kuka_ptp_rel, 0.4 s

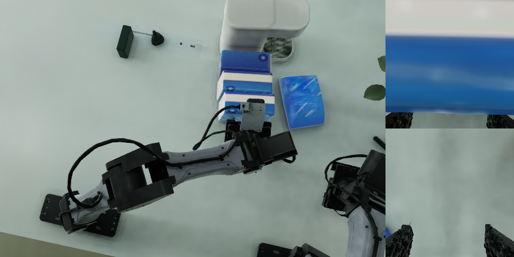R joints -16 68 37 -45 -6 75, 218 -325 68, 26 4 -96, -96 3 -26, 63. L joints -60 127 93 -39 -36 -64, 323 -86 52, 63 9 -78, 15 -99 1, 65. Camera 57 -2 1072, 21 5 -98, 22 -98 0

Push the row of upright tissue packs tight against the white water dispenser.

R: GRIP(62.4)
L: PTP_REL {A1 0.75, A2 0.33, A3 0.48, A4 0.39, A5 0.23, A6 0.91}
L: GRIP(66.2)
